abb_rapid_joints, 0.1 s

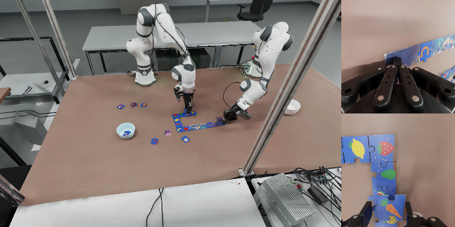R joints 26 23 6 -130 -1 155 118, 454 -228 39, 1 3 -100, -100 -9 -1, 53. L joints -20 56 -22 -87 -29 157 -6, 587 7 16, 1 -57 -82, 1 -82 57, 0. Camera 1492 -486 987, -73 9 -68, 12 99 0
T_ROB_R: MoveAbsJ [26.4,22.8,5.9,-130.3,-0.9,154.6,117.8], vmax, fine, tool0;
T_ROB_R: g_MoveTo 53.2;
T_ROB_L: MoveAbsJ [-20.2,55.9,-22.0,-87.0,-29.0,156.9,-5.7], vmax, fine, tool0;
T_ROB_L: g_MoveTo 0.1;

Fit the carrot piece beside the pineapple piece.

T_ROB_R: MoveAbsJ [31.0,26.1,4.3,-124.5,-3.3,150.9,123.9], vmax, fine, tool0;
T_ROB_R: g_MoveTo 12.9;
T_ROB_L: MoveAbsJ [-20.4,56.5,-21.8,-86.5,-28.9,156.9,-5.8], vmax, fine, tool0;
T_ROB_L: g_MoveTo 0.0;
